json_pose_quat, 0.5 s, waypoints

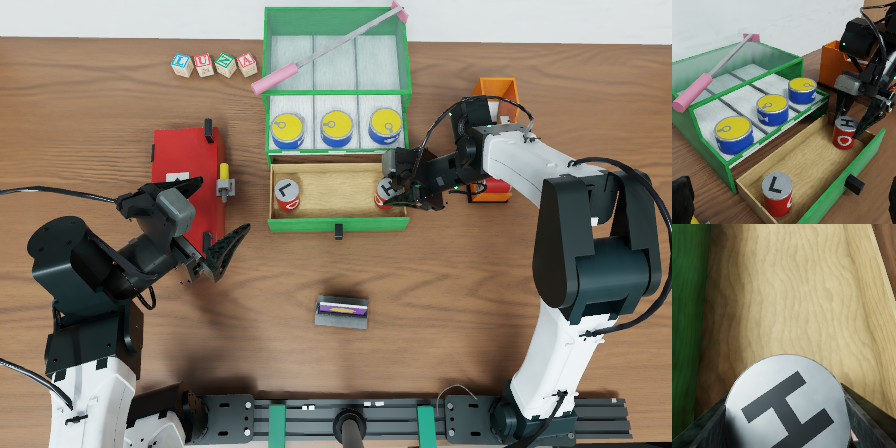R 385 -76 50, -2 75 -67, 100 3 1, 44. L 280 183 236, 70 -68 -21, -70 -72 0, 94. Camera 72 39 785, 32 -2 -95, 0 -100 3
{"right": {"position": [0.385, -0.076, 0.050], "rotation": [0.290, -0.633, -0.658, -0.288], "gripper": 0.044}, "left": {"position": [0.280, 0.183, 0.236], "rotation": [0.235, 0.720, -0.293, 0.584], "gripper": 0.094}}

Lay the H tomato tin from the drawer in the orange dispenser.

{"right": {"position": [0.407, -0.099, 0.142], "rotation": [0.254, -0.695, -0.598, -0.309], "gripper": 0.000}, "left": {"rotation": [0.235, 0.720, -0.292, 0.583]}}
